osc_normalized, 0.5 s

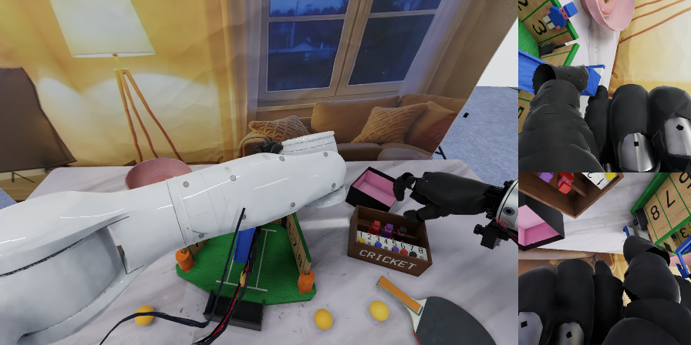R 467 -305 226, 6 48 -88, -100 9 -1, 29, tips -57 -111 191, -46 -150 201, -50 -116 104, -25 -109 113, -14 -106 107. L 568 10 217, 12 66 -74, 98 -19 -2, 14, tips -16 125 205, -5 135 202, -23 116 122, -2 109 119, 11 106 111. Camera 164 -9 619, 72 1 -69, 0 -100 -2

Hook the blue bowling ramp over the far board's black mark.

[0.000, 0.000, 0.000, 0.000, 0.000, 0.000, 0.32, 0.000, 0.000, 0.000, 0.000, 0.000, 0.000, 0.000, 0.000, 0.000, 0.000, 0.000, 0.000, 0.000, 0.000, 0.000, 0.035, -0.011, -0.141, 0.029, -0.017, 0.003, 1.00, 0.000, 0.000, 0.000, 0.000, 0.000, 0.000, 0.000, 0.000, 0.000, 0.000, 0.000, 0.000, 0.000, 0.000, 0.000]
